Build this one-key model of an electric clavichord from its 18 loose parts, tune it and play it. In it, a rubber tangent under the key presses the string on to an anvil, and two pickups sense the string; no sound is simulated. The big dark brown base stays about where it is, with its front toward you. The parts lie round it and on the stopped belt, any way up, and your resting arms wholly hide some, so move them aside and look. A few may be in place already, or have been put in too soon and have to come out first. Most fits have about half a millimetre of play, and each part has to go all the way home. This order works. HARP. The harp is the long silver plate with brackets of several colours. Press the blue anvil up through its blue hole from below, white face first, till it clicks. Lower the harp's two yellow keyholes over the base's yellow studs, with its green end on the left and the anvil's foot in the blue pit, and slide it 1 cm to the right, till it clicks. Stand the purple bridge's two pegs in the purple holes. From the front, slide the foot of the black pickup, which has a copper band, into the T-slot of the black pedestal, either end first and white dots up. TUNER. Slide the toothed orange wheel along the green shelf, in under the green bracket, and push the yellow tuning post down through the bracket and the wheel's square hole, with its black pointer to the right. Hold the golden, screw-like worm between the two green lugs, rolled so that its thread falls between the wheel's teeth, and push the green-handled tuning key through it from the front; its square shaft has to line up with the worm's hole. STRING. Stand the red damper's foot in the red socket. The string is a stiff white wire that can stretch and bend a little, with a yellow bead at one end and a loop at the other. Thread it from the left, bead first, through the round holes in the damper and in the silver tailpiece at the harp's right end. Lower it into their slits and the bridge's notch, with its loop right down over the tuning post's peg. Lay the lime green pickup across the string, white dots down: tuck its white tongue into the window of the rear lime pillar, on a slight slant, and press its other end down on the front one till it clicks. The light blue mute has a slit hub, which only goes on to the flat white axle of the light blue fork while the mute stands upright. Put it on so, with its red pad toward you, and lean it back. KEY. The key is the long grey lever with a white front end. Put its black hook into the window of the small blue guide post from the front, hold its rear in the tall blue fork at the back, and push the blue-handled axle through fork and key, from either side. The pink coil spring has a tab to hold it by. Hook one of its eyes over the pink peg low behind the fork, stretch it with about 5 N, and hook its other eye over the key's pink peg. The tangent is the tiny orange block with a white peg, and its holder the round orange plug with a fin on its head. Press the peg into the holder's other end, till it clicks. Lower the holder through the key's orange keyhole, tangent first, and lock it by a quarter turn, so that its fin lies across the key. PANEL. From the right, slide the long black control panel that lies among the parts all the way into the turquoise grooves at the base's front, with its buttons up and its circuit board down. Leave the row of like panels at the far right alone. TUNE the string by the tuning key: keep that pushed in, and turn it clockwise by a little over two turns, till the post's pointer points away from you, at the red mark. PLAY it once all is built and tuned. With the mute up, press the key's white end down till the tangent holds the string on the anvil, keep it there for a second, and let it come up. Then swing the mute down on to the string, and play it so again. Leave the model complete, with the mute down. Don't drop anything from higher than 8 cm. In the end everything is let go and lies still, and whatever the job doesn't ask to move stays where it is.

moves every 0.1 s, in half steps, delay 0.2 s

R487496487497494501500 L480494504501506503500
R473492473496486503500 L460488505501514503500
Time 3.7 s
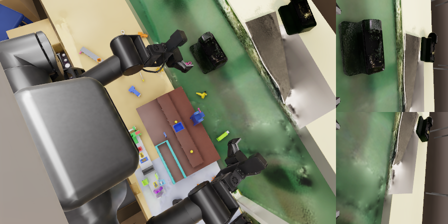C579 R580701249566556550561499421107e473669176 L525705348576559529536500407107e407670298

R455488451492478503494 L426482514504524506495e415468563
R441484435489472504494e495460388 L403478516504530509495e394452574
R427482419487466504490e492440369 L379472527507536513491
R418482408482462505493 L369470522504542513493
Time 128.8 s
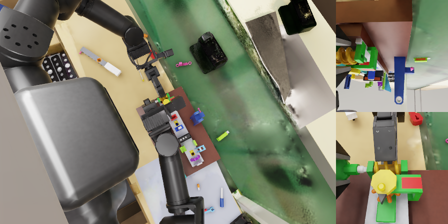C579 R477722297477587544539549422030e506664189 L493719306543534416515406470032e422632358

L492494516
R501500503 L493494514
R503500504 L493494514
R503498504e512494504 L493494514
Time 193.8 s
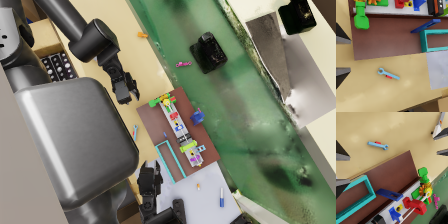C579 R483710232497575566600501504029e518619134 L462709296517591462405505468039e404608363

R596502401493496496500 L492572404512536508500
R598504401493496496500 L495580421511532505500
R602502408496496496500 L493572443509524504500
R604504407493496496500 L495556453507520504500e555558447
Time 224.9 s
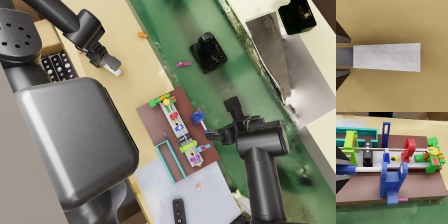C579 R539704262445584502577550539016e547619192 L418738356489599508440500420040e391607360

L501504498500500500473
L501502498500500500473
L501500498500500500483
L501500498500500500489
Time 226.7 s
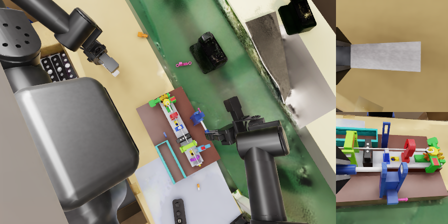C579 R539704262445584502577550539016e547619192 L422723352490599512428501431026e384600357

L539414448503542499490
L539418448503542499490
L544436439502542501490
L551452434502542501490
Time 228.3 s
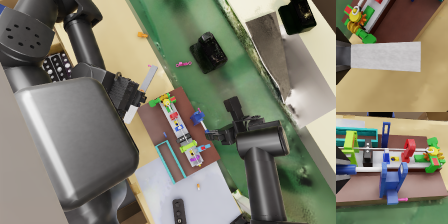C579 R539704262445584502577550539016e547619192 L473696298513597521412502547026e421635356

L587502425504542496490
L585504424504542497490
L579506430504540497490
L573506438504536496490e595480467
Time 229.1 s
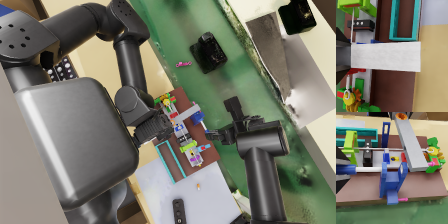C579 R539704262445584502577550539016e547619192 L501699270525596514450500587026e457639342

L511502492
L505500498e513486502
Le509486504
L503498504
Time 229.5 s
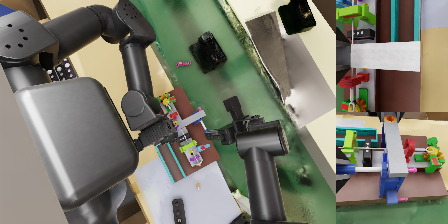C579 R539704262445584502577550539016e547619192 L504700267526595514455499589026e462638340

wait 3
L502500501
L504500502501502498490
L505500503
L505500503
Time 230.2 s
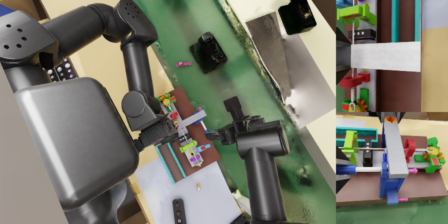C579 R539704262445584502577550539016e547619192 L505700267527595514455499589026e463636340

Le510484503
Le510486503
hold
hold
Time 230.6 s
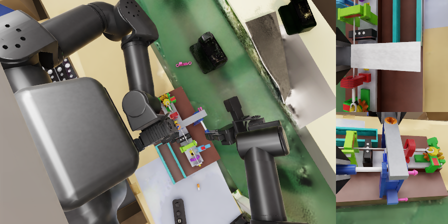C579 R539704262445584502577550539016e547619192 L505700267527595514455499589026e464635340

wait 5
L498504499
L498508499
L497508501
L499508502
L501508503e511488501
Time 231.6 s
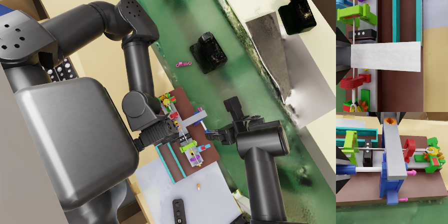C579 R539704262445584502577550539016e547619192 L505700267528595514456500590026e465634340

L501508503e513484502
L503510504
L501514503
L499512502
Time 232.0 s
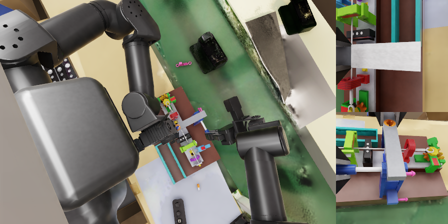C579 R539704262445584502577550539016e547619192 L505702267528595514456500590026e466633340

L500500500
L500500500
hold
hold
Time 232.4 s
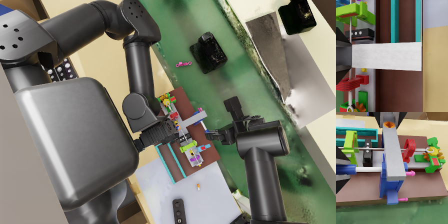C579 R539704262445584502577550539016e547619192 L505703267528595514456500590026e466633340

hold
L501506503
L498512504
L498512504
L500500500
L500500500
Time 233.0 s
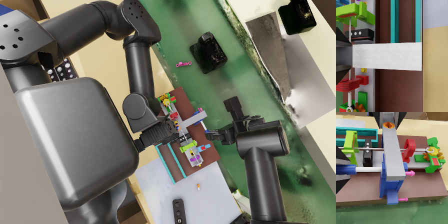C579 R539704262445584502577550539016e547619192 L505703266528595514456500590026e466633339

hold
hold
hold
L498502504
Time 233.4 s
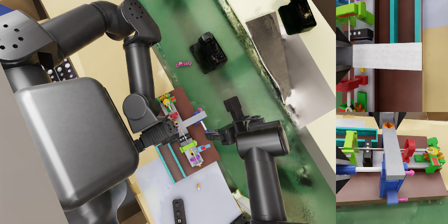C579 R539704262445584502577550539016e547619192 L505703266528595514456500590026e466634339

L496504507
L497504505
L498504504
L497504501
L497504501e509488500
L496504500e512488499
L496502500
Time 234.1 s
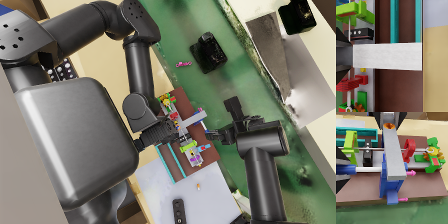C579 R539704262445584502577550539016e547619192 L505704267528595514456500590026e466633340

L495502502
L495500502
L497500501
L502500501
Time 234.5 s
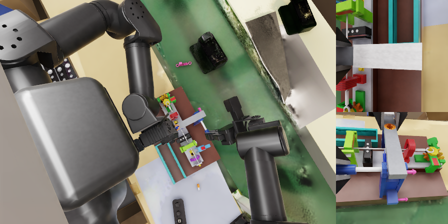C579 R539704262445584502577550539016e547619192 L504704267527595514456499590026e467632339

Le509488500
Le509488500
hold
hold
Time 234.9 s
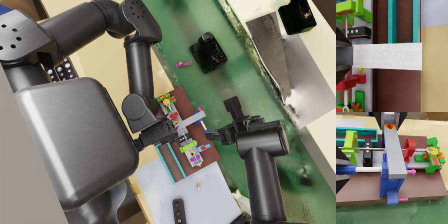C579 R539704262445584502577550539016e547619192 L504704267527595514456500590026e467632340

hold
L502502501
hold
L502504501
L502504501
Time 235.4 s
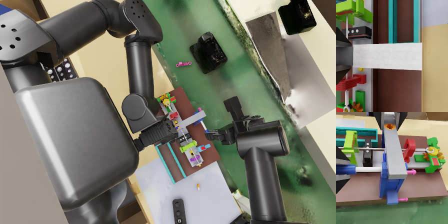C579 R539704262445584502577550539016e547619192 L505704267528595514456500590026e468631339

L503504499
L503504499499500497490
hold
Le505494498
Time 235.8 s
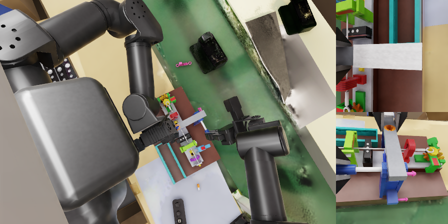C579 R539704262445584502577550539016e547619192 L505705267528595514455500590026e468631339

Le507492499
hold
hold
hold
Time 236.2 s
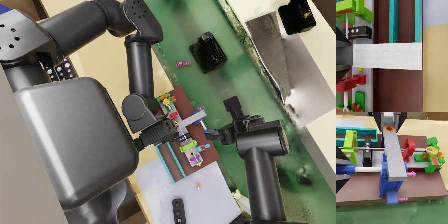C579 R539704262445584502577550539016e547619192 L505705267529595514455500590026e469630339

L498502499497500505490
L499502497496500512490
L504498500496500512490
L506498501495498511490
L506498501496498504490
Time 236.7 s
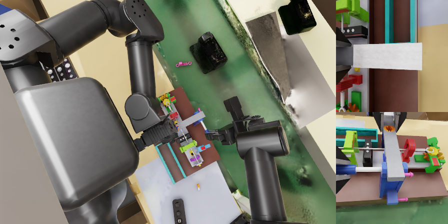C579 R539704262445584502577550539016e547619192 L504706267523597512456499590026e469630339

L506498501
L504498502
hold
hold
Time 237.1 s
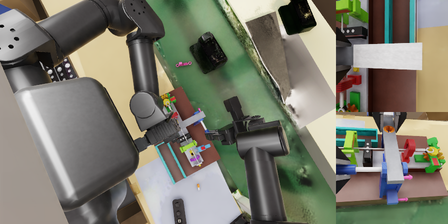C579 R539704262445584502577550539016e547619192 L504706267519598510455499589026e469629340

L505500503
L509500504
L509500504
L509498504
L507500504
L509500504
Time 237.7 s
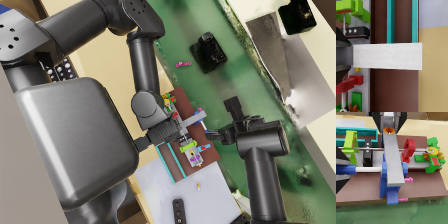C579 R539704262445584502577550539016e547619192 L506705267520598510455500589026e469629340

L507500504
L507498504
L509500504
L511500505
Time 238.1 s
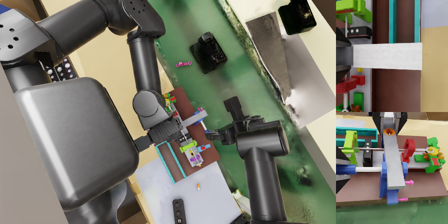C579 R539704262445584502577550539016e547619192 L507705268520598510455500589026e469628340

L509500504
L507498504
L504500502
hold
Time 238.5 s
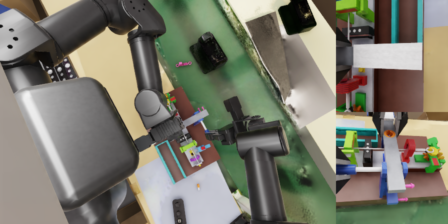C579 R539704262445584502577550539016e547619192 L508705268520598510455500589026e469628341

hold
hold
L502498501
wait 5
R496500503
R496500504 L502500501
R496500507 L502498501
R496500507 L500498500
R496500504
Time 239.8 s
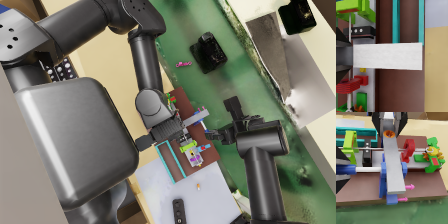C579 R539704263445584502577550539016e547620193 L508705268520598510455500589026e469628341

R496500503 L498500499
R497500505
R497500505 L498502499
R496500504 L500502500
